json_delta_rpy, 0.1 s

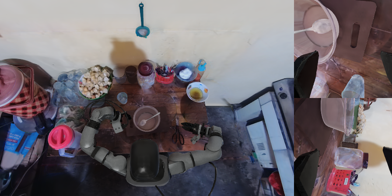R 218 -228 139, 35 90 -25, 6 24 97, 79. L 258 134 166, -3 -37 -93, -19 91 -36, 79. Camera 8 -3 1114, 38 -1 -92, -4 -100 -1

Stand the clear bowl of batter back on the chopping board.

{"right": {"grip": 1.00}, "left": {"grip": 1.00}}
